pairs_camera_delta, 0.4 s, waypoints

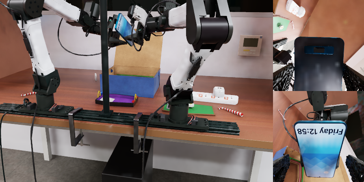R -28 -258 961, -84 -5 54, 21 -95 23, 88. L -42 -248 1028, 97 21 -9, 23 -95 20, 76. Camera 367, 1 -95 -31

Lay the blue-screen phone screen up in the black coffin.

R: position x=-18 y=-4 z=+18 rotation rx=+0.1 ry=+2.3 rz=+0.6 grip=+1 | L: position x=-3 y=+0 z=+3 rotation rx=-0.2 ry=-1.0 rz=+0.1 grip=-41
